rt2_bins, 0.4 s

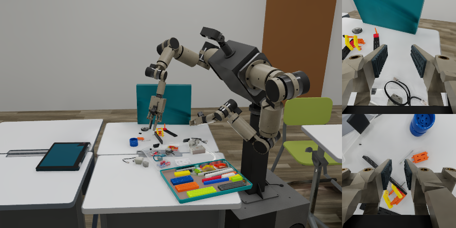R 480 -131 84, 28 11 -95, 69 -72 11, 21. L 244 -61 106, 4 -89 -46, -100 -4 -1, 38. Camera 993 1618 833, -32 -88 -34, -94 34 0

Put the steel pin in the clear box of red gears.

0 134 127 120 142 119 75 179 128 128 128 128 128 128 122
